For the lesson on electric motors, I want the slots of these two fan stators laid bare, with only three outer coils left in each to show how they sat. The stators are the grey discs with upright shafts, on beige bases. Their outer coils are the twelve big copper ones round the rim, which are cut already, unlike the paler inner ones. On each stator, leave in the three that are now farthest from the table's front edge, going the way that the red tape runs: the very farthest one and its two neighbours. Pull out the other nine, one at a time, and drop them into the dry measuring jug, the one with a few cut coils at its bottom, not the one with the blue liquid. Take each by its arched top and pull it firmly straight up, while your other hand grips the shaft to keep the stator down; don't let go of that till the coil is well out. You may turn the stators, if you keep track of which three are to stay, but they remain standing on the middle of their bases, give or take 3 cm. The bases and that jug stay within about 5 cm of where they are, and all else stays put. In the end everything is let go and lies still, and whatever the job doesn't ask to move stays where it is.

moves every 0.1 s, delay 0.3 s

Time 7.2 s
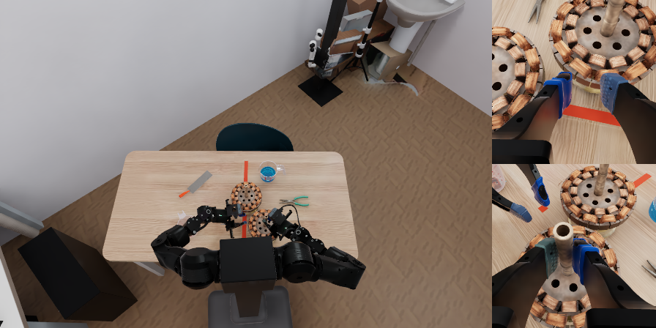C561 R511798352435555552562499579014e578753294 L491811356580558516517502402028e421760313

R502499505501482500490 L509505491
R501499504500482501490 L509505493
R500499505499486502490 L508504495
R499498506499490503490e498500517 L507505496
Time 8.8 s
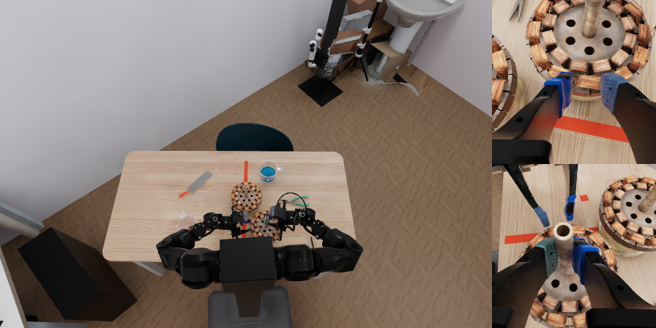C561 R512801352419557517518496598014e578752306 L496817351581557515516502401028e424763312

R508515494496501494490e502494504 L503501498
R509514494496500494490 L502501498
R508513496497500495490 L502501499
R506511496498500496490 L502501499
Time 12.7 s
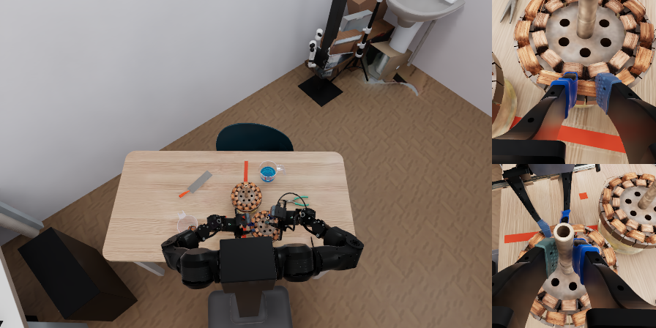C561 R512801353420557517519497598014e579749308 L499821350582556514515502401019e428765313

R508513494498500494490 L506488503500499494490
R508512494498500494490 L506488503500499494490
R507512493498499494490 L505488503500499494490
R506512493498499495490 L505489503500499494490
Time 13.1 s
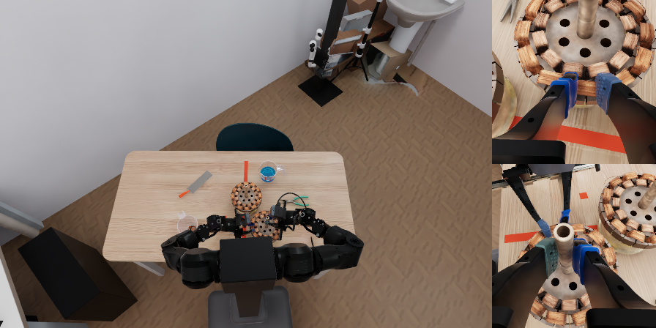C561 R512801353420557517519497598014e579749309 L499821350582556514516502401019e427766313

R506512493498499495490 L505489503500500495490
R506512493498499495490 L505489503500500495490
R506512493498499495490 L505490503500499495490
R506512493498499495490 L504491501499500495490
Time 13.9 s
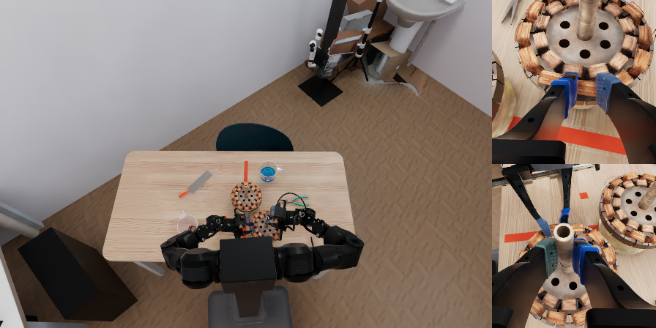C561 R512801352420557517519497598014e579749309 L501817351586549514517499401019e427766312

R507512494498499495490 L497505501500500503490
R507512494498499495490 L497503500
R506512494498500495490 L498502500
R507512494498500495490 L498502500
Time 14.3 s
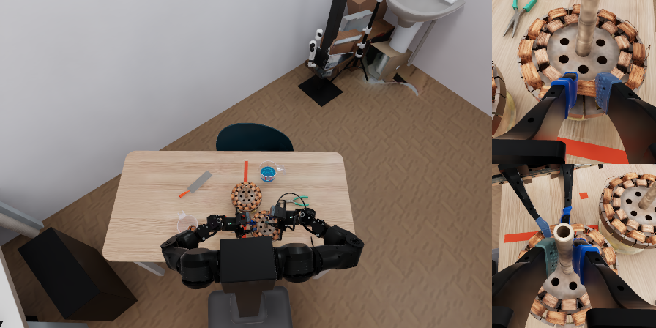C561 R512801352420557517519497598014e579749309 L501817351585550514516500401019e427765313

R506512493498499495490 L499502500
R506512493498499495490
R506512493497499495490
R506512493497499495490
R507512494498500495490
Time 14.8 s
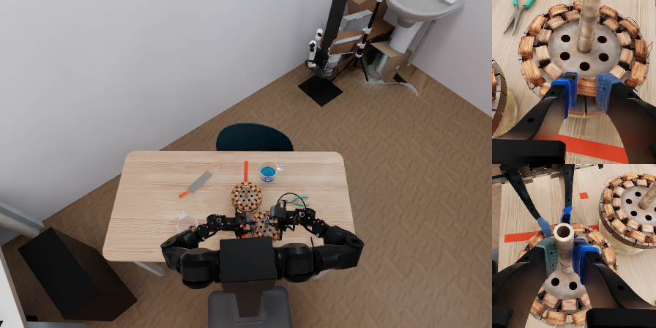C561 R512801352420557517519497598014e579749309 L501817351585551514516500401019e427765313

R505510496498500496490 L500493500
R503507496498500497490 L500485500
R504508496498500497490 L489481501500497500490
R504508496498500497490 L475483503501493501490
R504508496499500497490 L464492503500491502490
R504508496499500497490 L461498501499490503490
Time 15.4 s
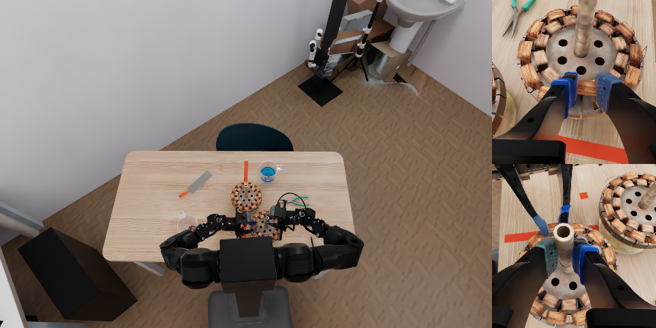C561 R512801353420558517519497598014e579749309 L501813350585550514517500401019e425764311

R504508495498500497490 L461501500499490503490
R504508495498500497490e501496503 L462500500499490502490
R504508495498500497490e501496504 L462502501499489502490
R504508495498499497490 L463502501499489502490
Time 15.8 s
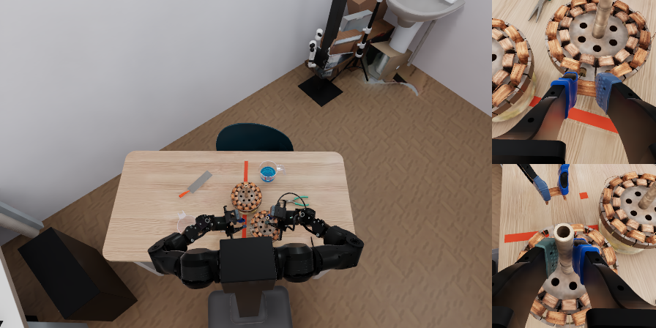C561 R512801353420558517519497598014e579748309 L487811352581553526529502404019e417758306

R504508495498499497490 L463501500498490502490
R504508496499500497490 L463501500498490502490
R504508496499500497490 L462501501499490502490
R504508496498499497490 L462502501499490502490
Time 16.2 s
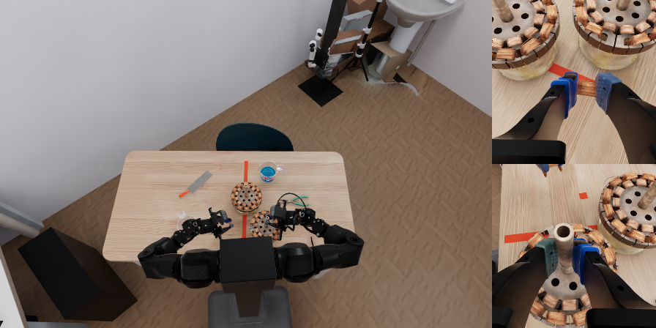C561 R512801353420557517519497598014e579748310 L474812353576555535541502409019e413753301

R504508495498499497490 L461503502498489503490
R505508496499500497490 L461502502498489503490
R505508496499500497490 L462502502499489502490
R504508496498500497490 L461502501499489502490
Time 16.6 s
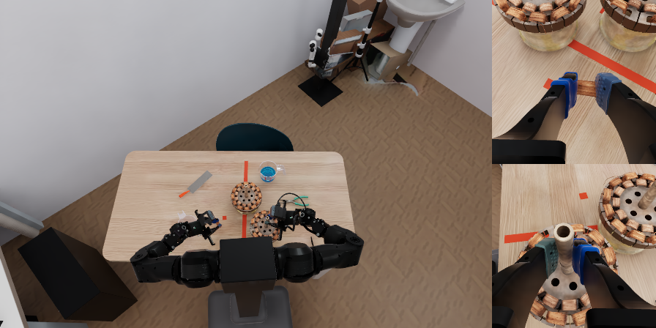C561 R512801353420557517519497598014e579748310 L459812353568558545554501416019e409747297

R504508495498500497490 L461502501498489502490
R504508496498500497490 L462502501498490502490
R504508495498499497490 L476501501499494502490
R504508496498500497490 L479502500499494501490
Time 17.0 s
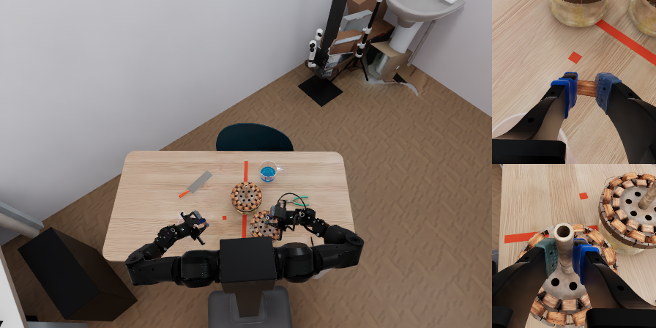C561 R512801353420557517519497598014e579748310 L445812354560560553566501425019e407744295

R504508496499500497490 L479502501499494500490
R504508496499500497490 L477503501499493501490
R504508495498500497490 L486501501500496501490
R504508495498499497490 L490503500500497500490
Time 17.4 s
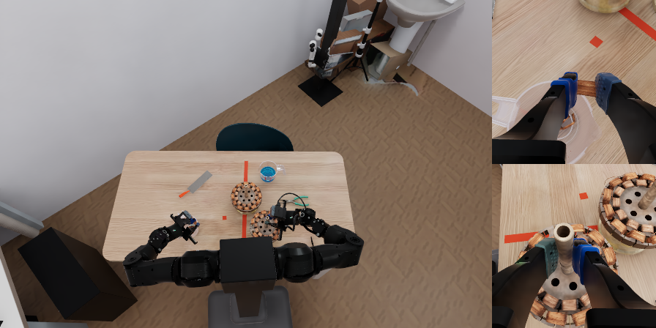C561 R512801353420557517519497598014e579748310 L435813354554562557572501430019e406742294

R504508495498499497490 L490504500
R504508496499500497490 L490505500499498500490
R505508496499500497490 L494505501499498500490
R504508496498500497490 L497503501
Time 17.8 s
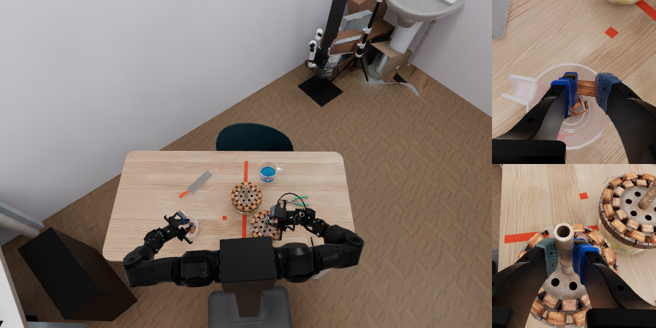C561 R512801353420557517519497598014e579748310 L430814355551562560575502434019e406742294

R504508495498499497490 L499504500
R504508496498500497490 L499505500
R505508497499500497490 L499507500
R504508496499500497490 L500506501
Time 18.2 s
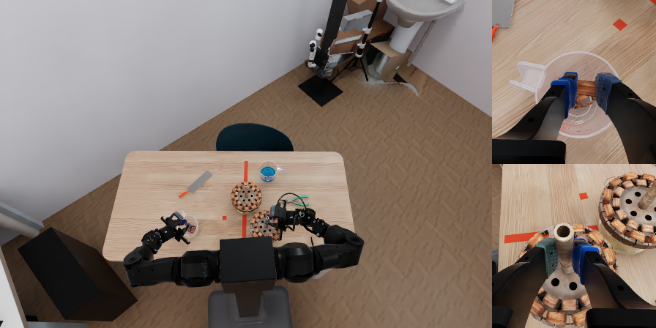C561 R512801353420557517519497598014e579748310 L427816354549563560577502436019e407743294

R504508496498500497490 L501503501
R504508495498500497490 L502501500
R505508496498500496490
R504508496498500497490
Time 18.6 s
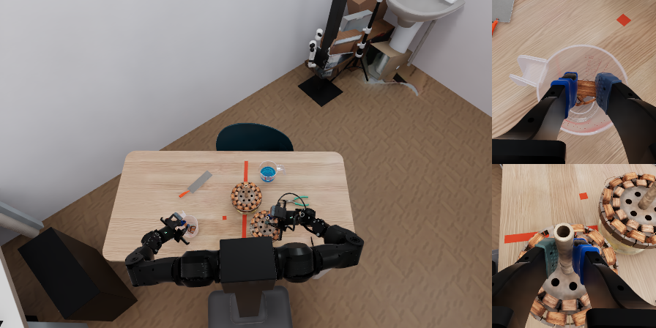C561 R512801353420557517519497598014e579748310 L426818354549564560577502436019e407744294

R504508496498500497490
R504508496499500497490
R504508496499500497490
R504508495498500497490
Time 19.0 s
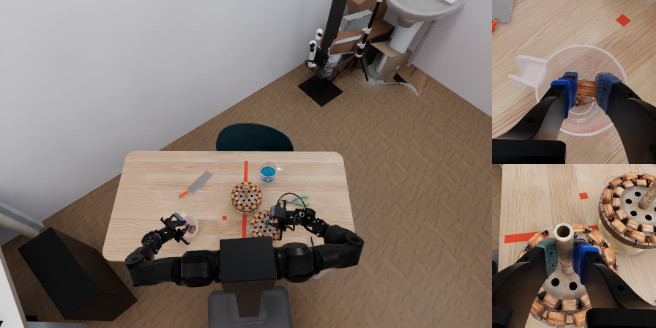C561 R512801353420557517519497598014e579748310 L427818354549563560577501436019e407745294

R504508495498499497490
R504508495498499497490 L500500500500500500514
R504508496499500497490 L500501500500500500514
R505508496499500497490 L506495499500500500511
R504508496498500497490 L512489498
R504508495498500497490 L524489495501502499500
R504508496498500497490 L529494491500503500500
R504508495498500497490 L536498489499503499500
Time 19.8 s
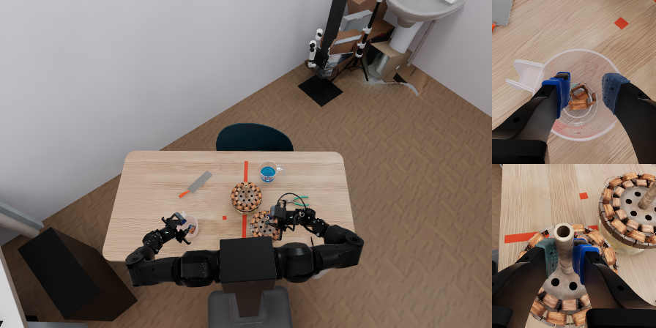C561 R512801353420557517519497598014e579748310 L429817355550562560576502436031e407744294

R504508496498500497490 L537500490500503498500
R504508495498500497490 L537502489500503498500
R504508496498500497490 L538502490499503499500
R504508495498500497490 L541502489499504498500
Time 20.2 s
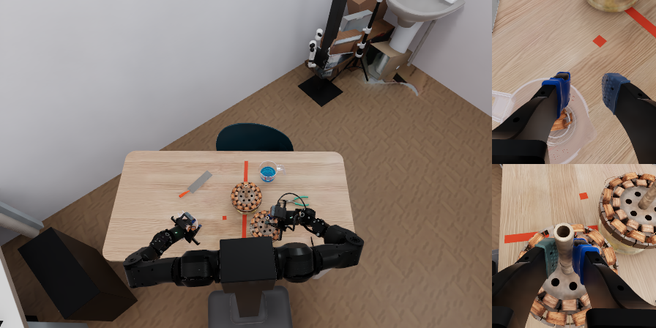C561 R512801353420557517519497598014e579748310 L440814353552561560574503433031e407742293

R504508496498500497490 L540501490500504498500
R504508496498500497490 L540502490500503498500
R504508496498500497490 L540501490500503498500
R504508496499500497490 L541501489500504498500
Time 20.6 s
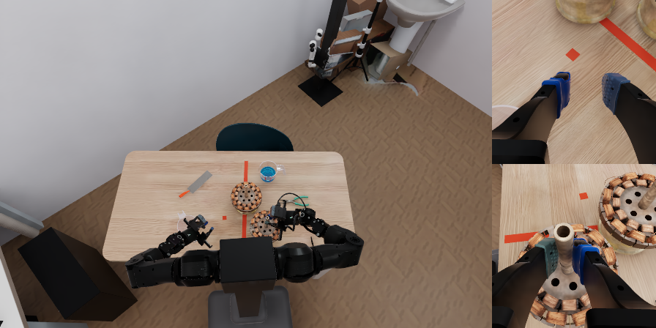C561 R512801353420557517519497598014e579748310 L454815351554560558572503431031e408745293

R504508496499500497490 L540501490500504498500
R504508495498500497490 L541501490500503498500
R504508495498499497490 L541501491500503498500
R504508495498499497490 L542500490499503498500
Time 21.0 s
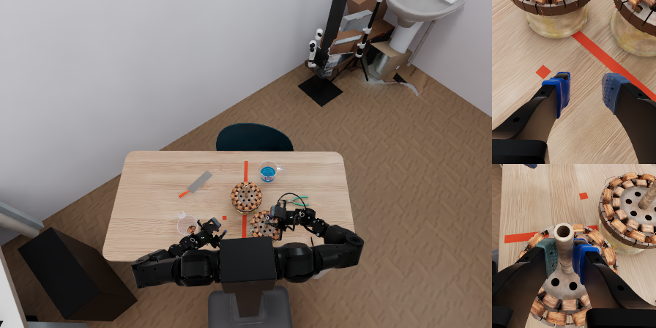C561 R512801353420557517519497598014e579748310 L470816348557559556568503427031e411751294

R504508496499500497490 L540500491500503498500
R505508496499500497490 L538500492500503497500e518522497
R504508496498500497490 L532501494500503498500e517520496
R504508495498500497490 L526502495
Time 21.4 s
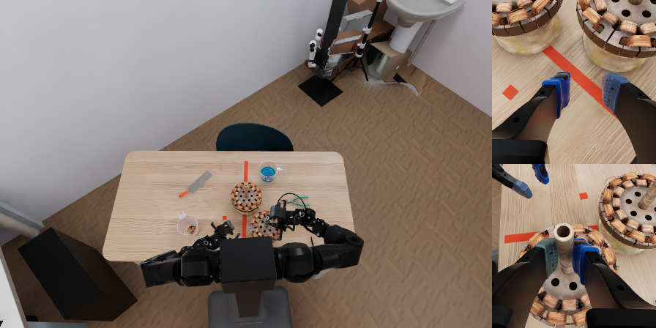C561 R512801353420557517519497598014e579748310 L483817345559559555566503425031e415758295

R504508496498500497490 L514502496
R504508495498500497490 L511503498
R504508496498500497490 L510505498500500500500
R504508495498500497490 L512505498
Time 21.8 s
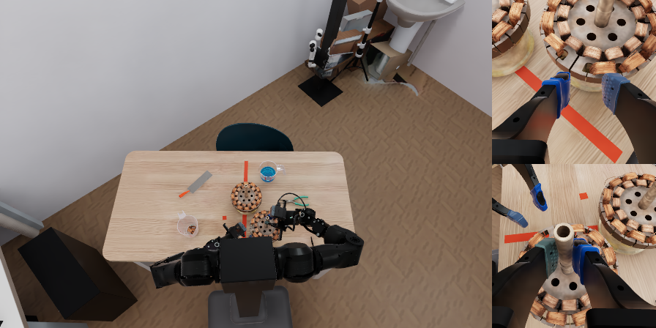C561 R512801353420557517519497598014e579748310 L495816343563557553563502423031e421765295

R504508496498500497490 L509504499
R504508496498500497490 L506503499
R504508496498500497490 L504504500
R504508496498500497490 L504506501
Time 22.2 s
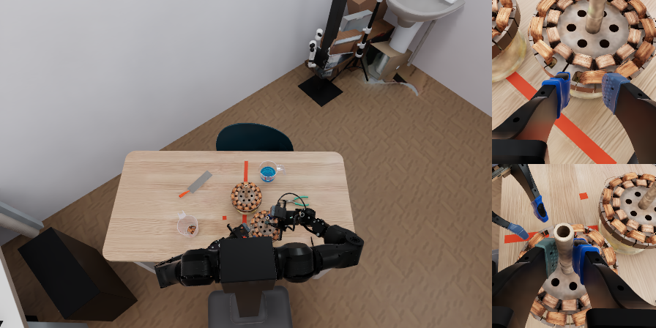C561 R512801353420557517519497598014e579748310 L499818343563556553563502422031e424767295

R505508496498500497490 L505507501
R505508496499500496490 L505506501e507506496
R505508496499500496490 L503503500e505504495
R504508496498500497490
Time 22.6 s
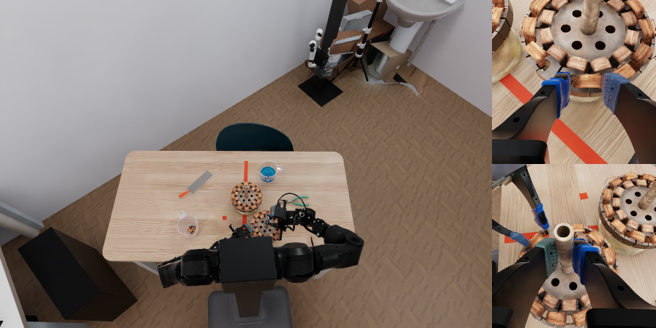C561 R512801353420557517519497598014e579748310 L501820343563557553563501423031e425769295

R504508495498499497490 L499502498
R504508496498500497490 L499502499
R505508496499500497490
R504508496499500497490
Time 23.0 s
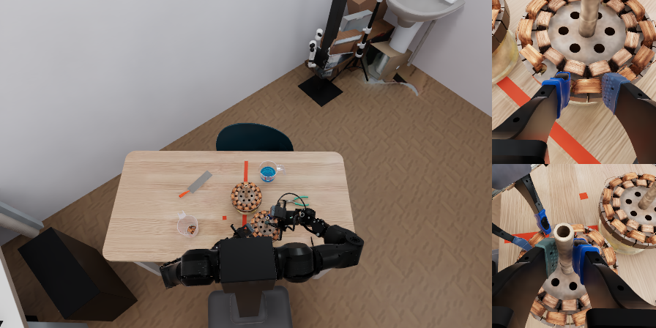C561 R512801353420557517519497598014e579748310 L502820343563556553563502422031e427770295

R504508496498500497490
R504508495498500497490
R504508496498500497490
R504508495498500497490 L499501500
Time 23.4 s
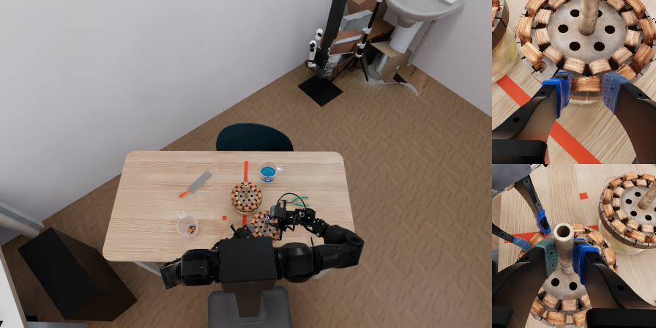C561 R512801353420557517519497598014e579748310 L501821343563557553563502423031e427770295

R504508496498500497490 L499503500
R504508496498500497490 L500503500
R504508496498500497490 L500503500
R504508496498500497490 L499503498499500500470
R504508496498500497490 L499502498499500501470
R505508496499500497490 L498502499499499501483
R505508496499500497490 L498502499499499501484
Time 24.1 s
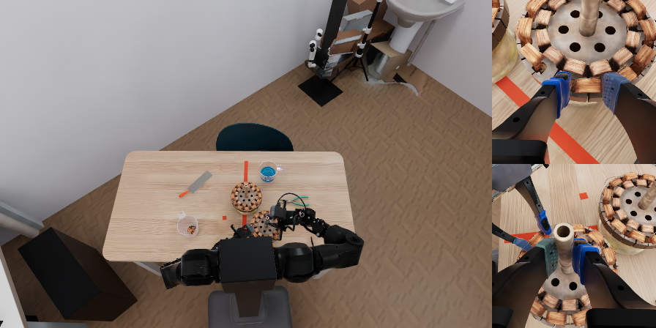C561 R512801353420557517519497598014e579748310 L502821343564556552563501422019e427770295

R505508495498500497490 L500498500500500500484
R504508495498499497490 L502493502501500499490
R506510494498499495490 L506487505504500496490
R507512494498499494490 L510480508507501492490
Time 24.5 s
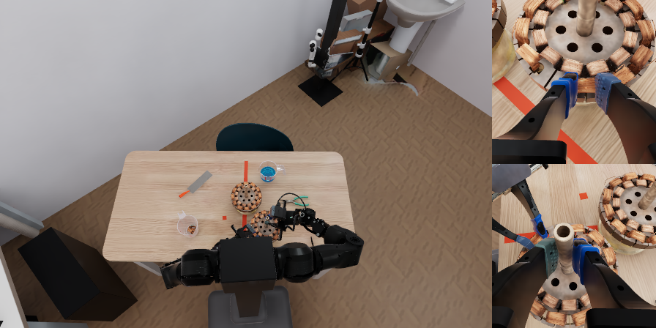C561 R512801353420557517519497598014e579748310 L502821343564556553563501422018e427770295

R507512494498499494490 L509474507506500493490
R507512495498500495490 L507471505504500494490
R505510496498500496490 L493472504503499496490
R504507497499500497490 L473483503500498500490
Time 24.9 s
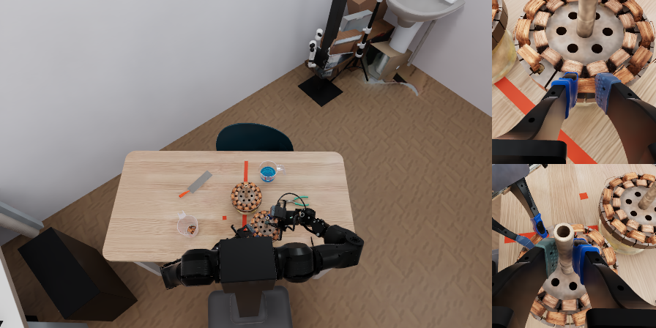C561 R512801353420557517519497598014e579748310 L502819343565554554563501423018e426769294

R499498500499501502490 L462492505499497502490
R494489502500502508490 L460497505499497503490e480481489
R489481505501502512490 L461500505499496502490e483481489
R486474507501503515490 L461501504498495501490
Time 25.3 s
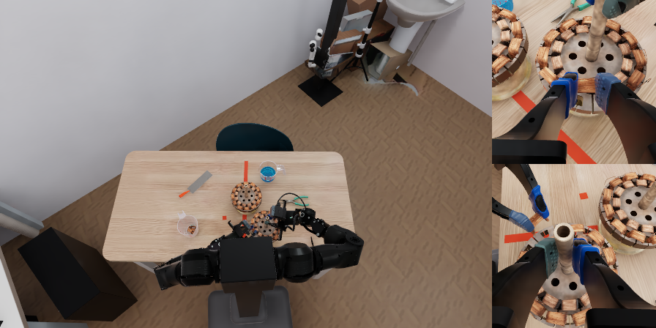C561 R512801353420557517519497598014e579748310 L497810346565550557565501424018e421765293

R487467509502507515490 L461502503498496502490
R487460509502511516490 L460501505499496503490
R488465507504515514490 L460502505499497503490
R491475505505519511490 L460502506498496502490
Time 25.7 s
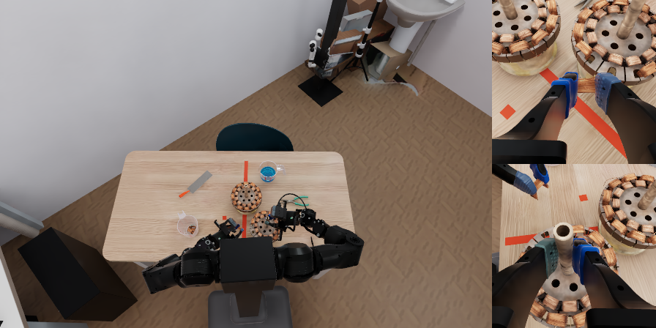C561 R512800352419555519522499597014e580747309 L482810348561553559569501428018e415758290

R493483503503519509490 L460502507498496502490
R492484501502518509490 L460502506499496502490
R492483503504518508490 L460502506499496503490
R491481505505518509490 L460502506499496503490
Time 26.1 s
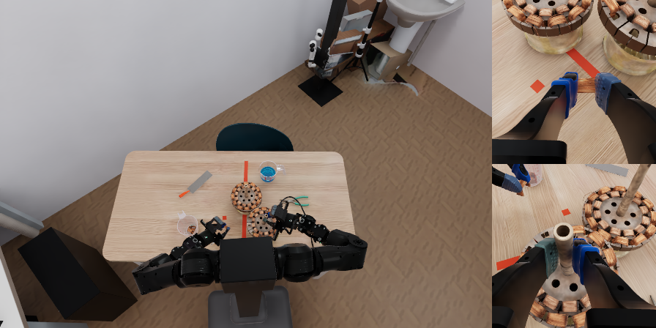C561 R511796354423550540545496589014e581745306 L468811349557556560573501431018e410751289

R491480505505518508490 L460501507499496502490
R490481505506517507490 L460501507499495502490
R489479505506516507490 L460500507499495502490
R488477507507516507490 L461499507499496502490
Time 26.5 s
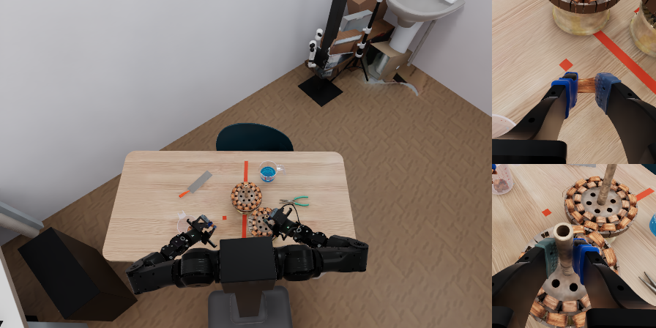C561 R512797354437550559567496574014e582745304 L453812351553559562576501435018e408746289

R490477508508517507490 L465500507499496502490
R492477509509516506490 L469500507499496501490
R492477508509513506490 L475500507
R492478508509510505490e491518490 L478500507501498501490
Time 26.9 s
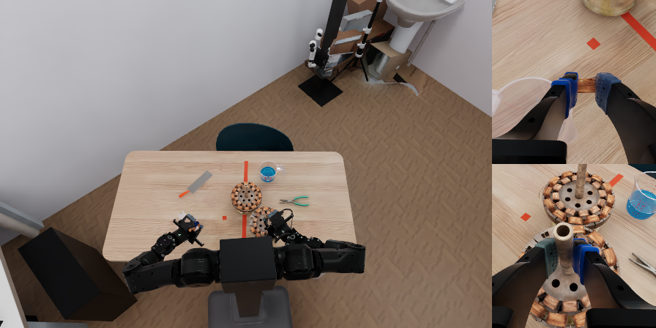C561 R512796355455550574583494555014e580749303 L438814352547562562579500439018e407743289

R492487507508505505490e492517488 L484501507
R493496505506502505490 L488501506501498500490
R498505500500501503490 L493502505
R501504500498501502490 L496501504
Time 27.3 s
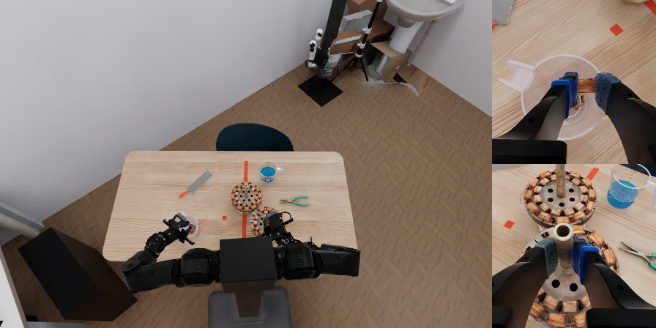C561 R512796355466551579590494542014e578753302 L430815353545564563581501441018e407742289

R501497503500500502490 L498501503
R502501500498501501490e498503490 L499500503
R502504498497501500490e497504488 L500500502
R503506496496502500490 L501500502
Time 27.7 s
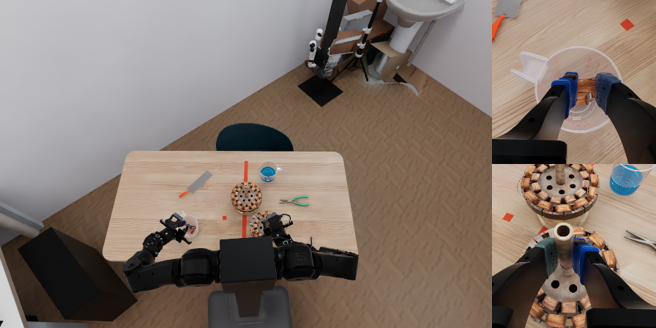C561 R513801353468555577591497541014e577756299 L426816354543564563582501443018e407744290

R502507495495502500490 L501500502
R502508494495502500490 L501499503
R503510494494502500490 L501499503
R502509494494502500490e497504490 L501501502
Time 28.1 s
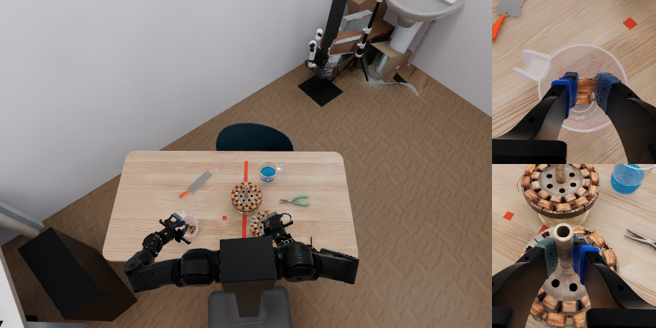C561 R513801353467556576591497541014e576757296 L426817354543564564582501443018e408745290

R502509494494501500490e496505488 L500504502
R503510493495502500490 L501502502
R503509494495502500490 L502500502
R502509494495501500490 L502498502
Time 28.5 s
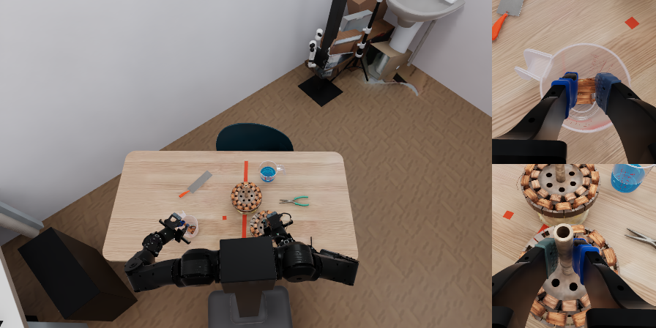C561 R513801353467557575591497541014e576757295 L425818354543564564582502443018e408746290

R502509494495501500490 L502498502
R502509494495501500490 L502498501
R502509495496501500490 L502498501
R502509495496501500490 L502499501
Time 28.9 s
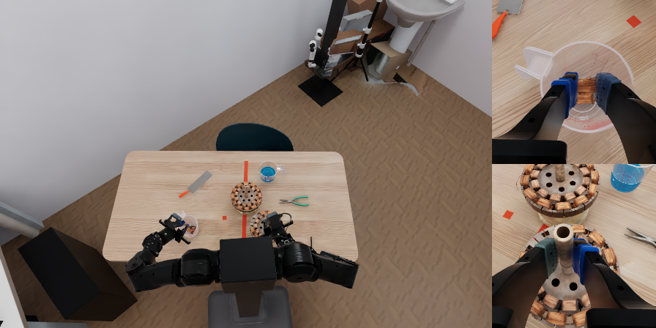C561 R513801353468557576591498541014e575758294 L425819354543564564582502443018e408746291

R502509494495501500490
R502508495495501500490
R502509495495501500490
R502509495495501500490
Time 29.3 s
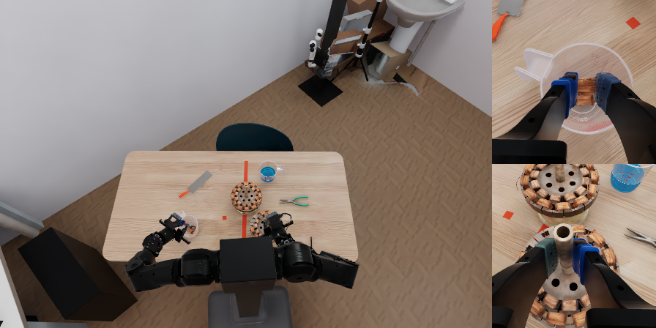C561 R513801353468557576591498541014e575758294 L425819355544563564582501443018e408746291

R502509495495502500490 L500500500500500500514
R503509495495502500490 L500500500500500500514
R502509494495501500490 L505495499500502500512
R502508494495501500490 L511489499
R502508495495501500490 L522489497500506500500
R502509494495501500490 L529492496500509500500
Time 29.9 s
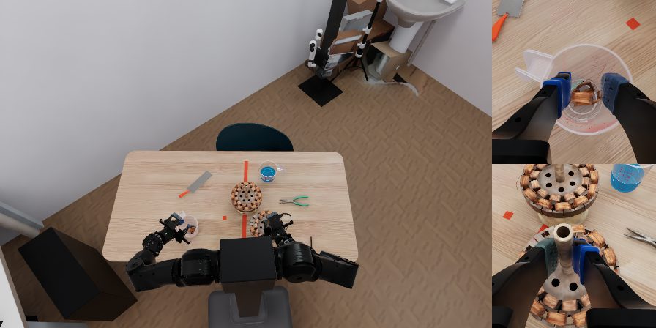C561 R513801353468557576591498541014e575758294 L427818355545562564582501442030e408746291

R502508494495501500490 L534497495501511500500
R502509494495501500490 L535499495501511500500
R501508494495501500490 L535501496500510499500
R502508494495501500490 L537500497501510499500
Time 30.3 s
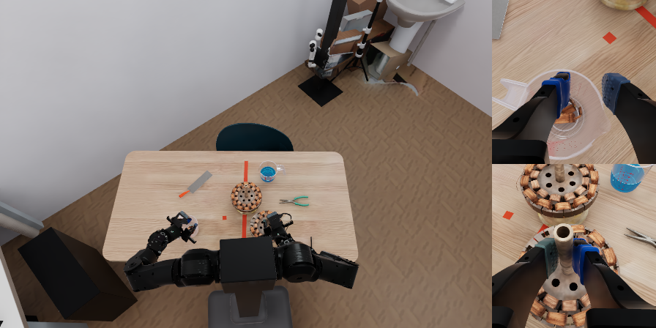C561 R513801353468557576591498541014e575758294 L437814354552562559575501433031e408745291

R502509494495501500490 L537500497501511499500
R502509494495501500490 L538499497501511499500
R501508494495501500490 L538499498501510498500
R502508494495501500490 L538499498501510498500
